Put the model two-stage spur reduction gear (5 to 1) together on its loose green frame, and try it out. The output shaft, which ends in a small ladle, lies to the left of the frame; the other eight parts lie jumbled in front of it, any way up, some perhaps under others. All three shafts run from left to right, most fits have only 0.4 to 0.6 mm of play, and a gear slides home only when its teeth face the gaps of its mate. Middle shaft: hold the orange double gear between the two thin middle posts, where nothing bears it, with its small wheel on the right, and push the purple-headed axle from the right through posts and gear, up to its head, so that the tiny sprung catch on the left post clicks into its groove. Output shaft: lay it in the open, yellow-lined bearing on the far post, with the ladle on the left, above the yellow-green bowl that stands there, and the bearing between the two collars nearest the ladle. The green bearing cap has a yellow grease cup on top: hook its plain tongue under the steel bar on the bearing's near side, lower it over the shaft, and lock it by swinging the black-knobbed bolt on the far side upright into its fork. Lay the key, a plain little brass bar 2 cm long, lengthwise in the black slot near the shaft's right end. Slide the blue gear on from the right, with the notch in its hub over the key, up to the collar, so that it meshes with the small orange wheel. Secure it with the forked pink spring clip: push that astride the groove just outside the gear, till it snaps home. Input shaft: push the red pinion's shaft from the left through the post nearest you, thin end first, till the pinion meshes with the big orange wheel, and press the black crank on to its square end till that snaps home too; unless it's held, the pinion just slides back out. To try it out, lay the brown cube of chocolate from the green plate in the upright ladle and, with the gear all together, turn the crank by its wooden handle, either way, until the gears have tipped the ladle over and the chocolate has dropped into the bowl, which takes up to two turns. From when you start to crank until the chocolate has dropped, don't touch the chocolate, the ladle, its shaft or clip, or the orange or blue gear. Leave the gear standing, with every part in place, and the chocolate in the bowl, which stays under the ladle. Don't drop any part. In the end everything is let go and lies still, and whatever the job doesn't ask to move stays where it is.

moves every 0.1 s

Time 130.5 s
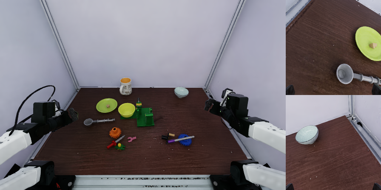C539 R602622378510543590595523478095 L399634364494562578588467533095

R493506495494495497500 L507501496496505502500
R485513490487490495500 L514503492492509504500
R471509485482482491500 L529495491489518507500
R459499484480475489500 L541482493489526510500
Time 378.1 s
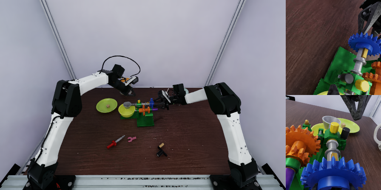C539 R516645403403526498493481598035 L488634412569571516549471418000

R491500498
R491500498
R491500498
R492500498
R491500497
R491500497
R492500497
R492500497
R492500497
R491500497
R492500497
R492500497
R493500497
R494500497
R497500498502499501490
R499500499503499501490
R501501499504499501490
R503501500504499500490
R504501500504499500490
R506501501505499501490
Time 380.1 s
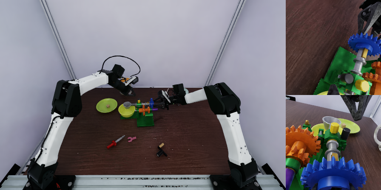C539 R516645403403526498493480598035 L488634412569571516549471418000

R507501501504499501490
R507502501503499500490
R507501501
R507501501
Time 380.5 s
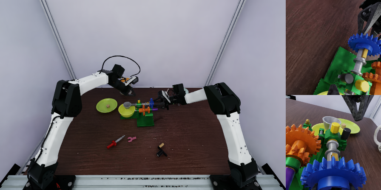C539 R516645403403526498492479597035 L488634412569571516549471418000

R507501501
R507501501
R507501501
R506501501
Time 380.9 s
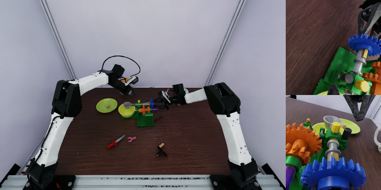C539 R516645403403526497491477597035 L488634412569571516549471418000

R504500500
R504500500
R504500500
R503500500
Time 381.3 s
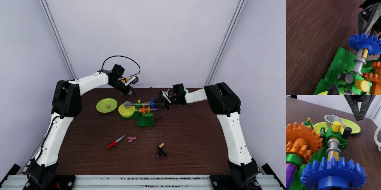C539 R517645403403526497491477597035 L488634412569571516549471418000

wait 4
R497500499
R496500499501500501490
R494500499
R492500499503500501490
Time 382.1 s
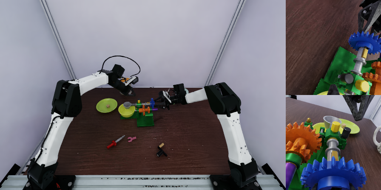C539 R517645404403525497491477597035 L488634412569571516549471418000

R492501499
R490501499501500500490
R489501498
R488501498499500500490
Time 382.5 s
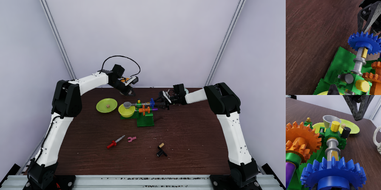C539 R517645404403525497491476597035 L488634412569571516549471418000

R487500498
R486500498
R487500499
R488499499
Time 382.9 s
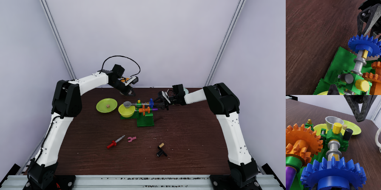C539 R516645403403524496490477597035 L488634412569571516549471418000

R491499501
R492500501
R493500501
R496500501
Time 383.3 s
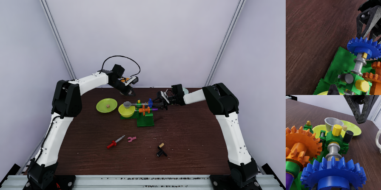C539 R514645403403525496491477597035 L488634412569571516549471418000

R498500501
hold
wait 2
R501500501
R500500502
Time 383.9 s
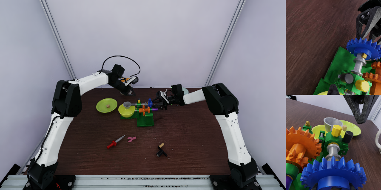C539 R514645403403525497491477597035 L488634412569571516549471418000

R498500501499500500490
R496500500
R494500499498500500490
R492499499
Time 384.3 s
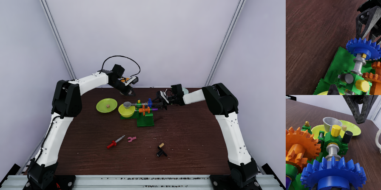C539 R513645403403525497491478597035 L488634412569571516549471418000

R491499498498500500490
R490500498
R493500498
R495500499499499500490
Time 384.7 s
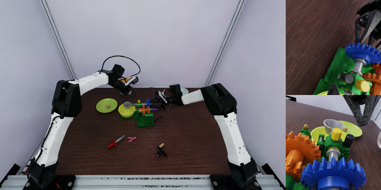C539 R511645403403525496491479597035 L488634412569571516549471418000

R497499499
R498500499
R498500499
R498500499
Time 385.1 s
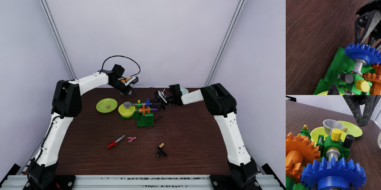C539 R510645403403525496491479597035 L488634412569571516549471418000

R498500499
R498500499
R498500499
R498500499
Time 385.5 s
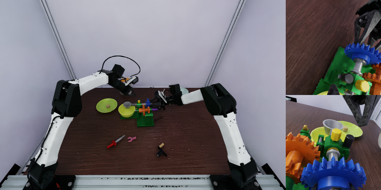C539 R510645403403525496491480598035 L488634412569571516549471418000

R498500499
R498499499
R499500499
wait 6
R499500499499500500514
R500500500499500500513
R500499500499500500511
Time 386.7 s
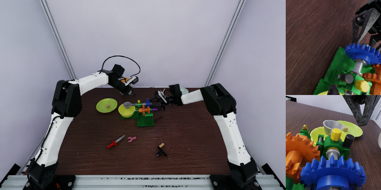C539 R510645403403525496491480598047 L488634412569571516549471418000

R501499500
R503500499
R505500499
R512500498
R519501497499498500500
R531501497
R544499498497498500500
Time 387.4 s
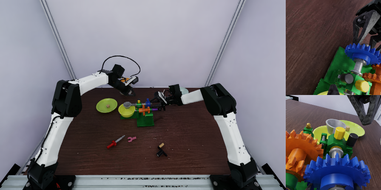C539 R511646402404526494488480597047 L488634412569571516549471418000

R552494499496499500500
R559487500495501499500
R552472492494501498500
R543455482495500498500
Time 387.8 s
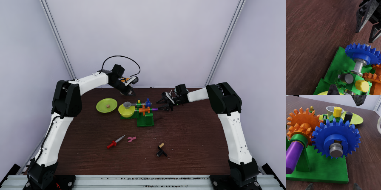C539 R525648403405530495490486598047 L488634412569571516549471418000

R533442470495500497500
R528437462494500496500
R520447452491501489500
R513461446487503482500
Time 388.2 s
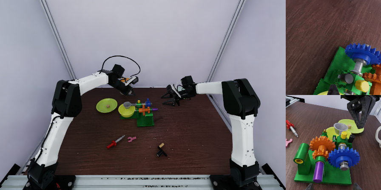C539 R529629395406534494489486598047 L488634412569571516549471418000

R495484440486503474500
R478501433486501468500
R466522433487500464485
R463537438488500462485
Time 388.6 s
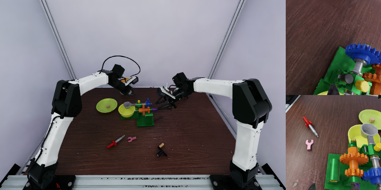C539 R517627375419557486480497598038 L488634412569571516549471418000

R467545449492501462490
R469545459497501464500
R474547470499501468500
R479548475500501471500
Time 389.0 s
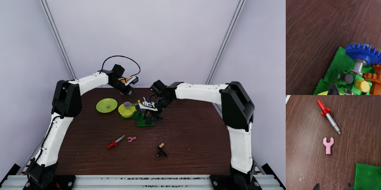C539 R500639358442579479472505596033 L488634412569571516549471418000

R486541484500501476500
R490533491501502481500
R497522497501502487500
R502515500500503491500
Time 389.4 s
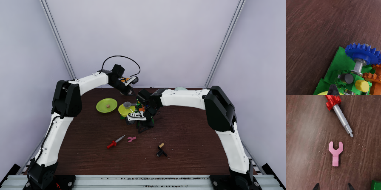C539 R493650352456587480470507595033 L488634412569571516549471418000

R508508503499503493500
R509503506499504495500
R510501506498504496500
R511501504498504497500
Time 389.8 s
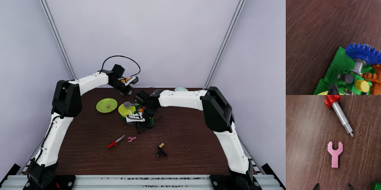C539 R492651353458589481470506595033 L488634412569571516549471418000

R511501504497503497500
R511501504497503497500
R510501504498503498500
R507501504498502499500
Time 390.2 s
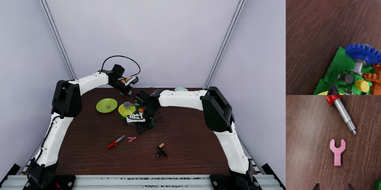C539 R493651352460589480471508595033 L488634412569571516549471418000

R505500504
R504500503
R502500501
hold
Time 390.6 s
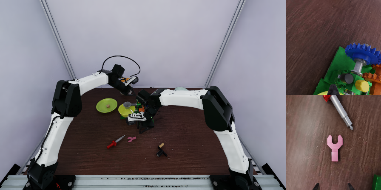C539 R495651354460589480473509596033 L488634412569571516549471418000

R499500497
R499499497
R499500497
R500500498
hold
R495504500501501501500
R490508502502501502500
R484517502502502502500
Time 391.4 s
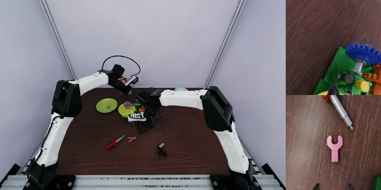C539 R494652354459589481473509596033 L488634412569571516549471418000

R481527500
R481535496
R484538492500500499500
R487530493
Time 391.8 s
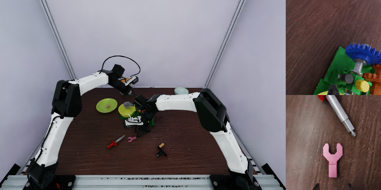C539 R490660352459589480474510596033 L488634412569571516549471418000

R488522496
R491515498502500500500
R493512498
R495511498
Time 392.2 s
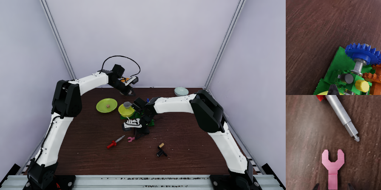C539 R488663352458589480474509596033 L488634412569571516549471418000

R496510498
R497509499
R498509499
R498508499
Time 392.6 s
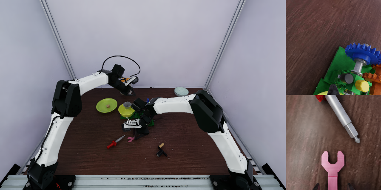C539 R488664352458589480474509596033 L488634412569571516549471418000

R498507499
R499505500
R500502501
hold
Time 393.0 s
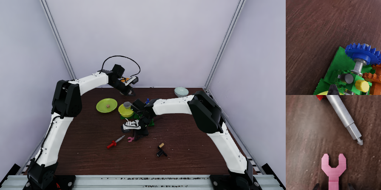C539 R487665351459589481474509596033 L488634412569571516549471418000

hold
hold
R501501501500500499468
R501501501500500499468
R500500500499500500482
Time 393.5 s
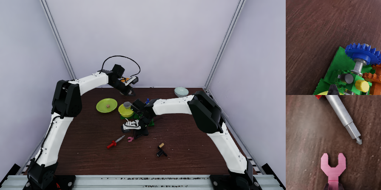C539 R488665351459589481474508596011 L488634412569571516549471418000

R500500500499500500490
R500500500499500500490
R500500500499500500490
R501500499
R501499499
R504495498498500498490
R506491496497500497490
R506477498497502497490
R504464500497504499490
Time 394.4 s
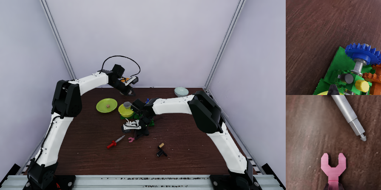C539 R489665350462590479475512596011 L488634412569571516549471418000

R500451505496510501490
R498441510495516504490
R499431515492526506490
R501423518489533508490
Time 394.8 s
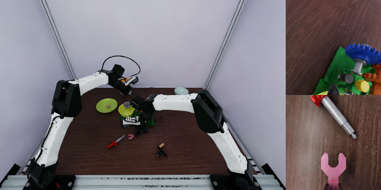C539 R489657352461590479489518598011 L488634412569571516549471418000

R503411526483545512490
R504404532479553515490
R507402536473559518490
R509402539469563521490
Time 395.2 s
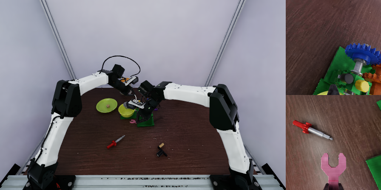C539 R493637361446583487535536586011 L488634412569571516549471418000

R511410540465563525490
R513419541463562527490
R516434539459558530490
R516443539458556532490
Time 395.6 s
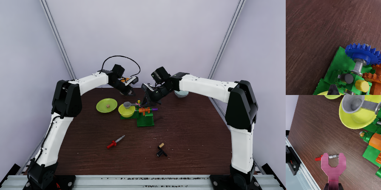C539 R499621373427569502565568535011 L488634412569571516549471418000

R519457538457552535490
R521464538457549538490
R523477534460543538490
R525484532463538538490
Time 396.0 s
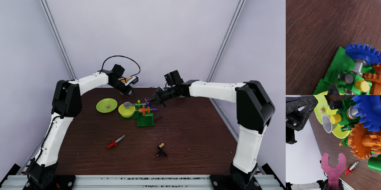C539 R508624382417554516547582467011 L488634412569571516549471418000

R522492526470530534490
R520496521476525531490
R514496516484518525490
R510500514490513520490
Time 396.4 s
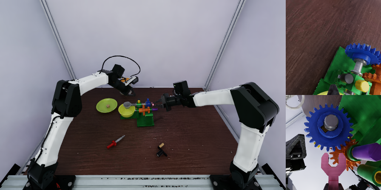C539 R515632387413542525516573434011 L488634412569571516549471418000

R504500513495507514490
R502503513498504510490
R499500512501502507490
R498496511504500506490
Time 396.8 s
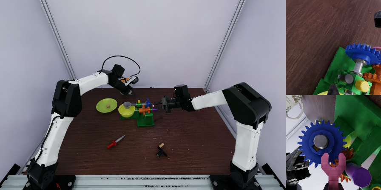C539 R516638389412539527508568427011 L488634412569571516549471418000

R498492510505500505490
R498489509506499504490
R499485509506500504490
R499483508506500504490
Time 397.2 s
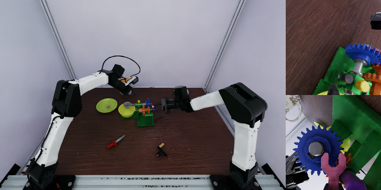C539 R515640390412539527507568427011 L488634412569571516549471418000

R499483508506500504490
R500484508506500504490
R500483508506500504490
R500484507506500503490
R499484506506500503490
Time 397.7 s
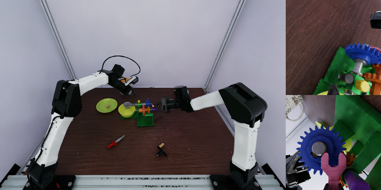C539 R516639391412537528506569428011 L488634412569571516549471418000

R499486505505499503490
R499488504504500502490
R499490503503500502490
R500495500
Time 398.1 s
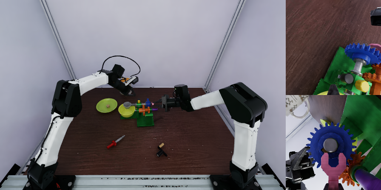C539 R515636392411534529505571430011 L488634412569571516549471418000

R500498498
R500499498
R500499498
R500499498
R500499498
R500499498
R500499498
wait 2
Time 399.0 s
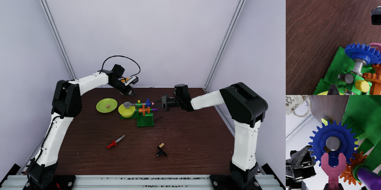C539 R515635392410534529504572431011 L488634412569571516549471418000

R501501499
R501503499
R501504499
R500503498
R499503500500501499490
R499503502500503499490
R499504503500504499490
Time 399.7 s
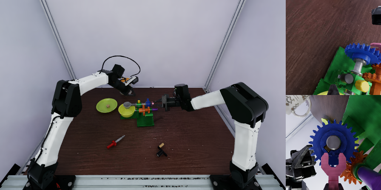C539 R515635392410534529504572430011 L488634412569571516549471418000

R499505504500505499490
R499505503500504499490
R498505502501503499490
R497505501
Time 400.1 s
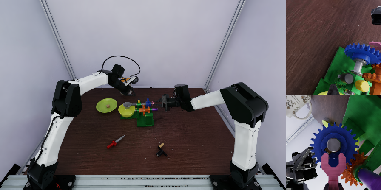C539 R516636393411534531503571430011 L488634412569571516549471418000

R497504500
R496504500
R495504500
R494504500
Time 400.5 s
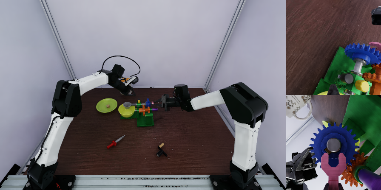C539 R515636393411534531503571430011 L488634412569571516549471418000

R493504500
R494504501
R494504501
R495505502
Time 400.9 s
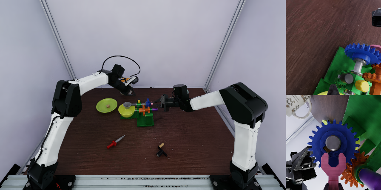C539 R514636392412534531503571430011 L488634412569571516549471418000

R496504502
R497504503
R498504503
R498504503
R498504503
R498504502
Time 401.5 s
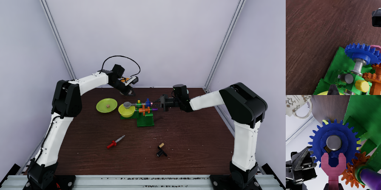C539 R513635392412534532502572431011 L488634412569571516549471418000

R498505502
R499505501
R499505501
R499502500
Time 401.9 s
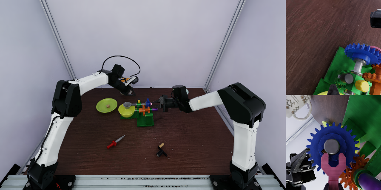C539 R513637393412535533503572431011 L488634412569571516549471418000

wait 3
R500499501
R500499502
R500501504500499501490
R500503506
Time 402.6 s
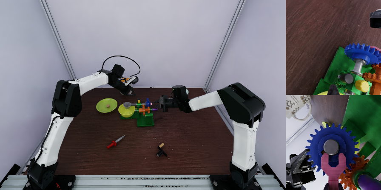C539 R513637393412535533502572430011 L488634412569571516549471418000

R500505508
R500505508
R500505508
R500506507
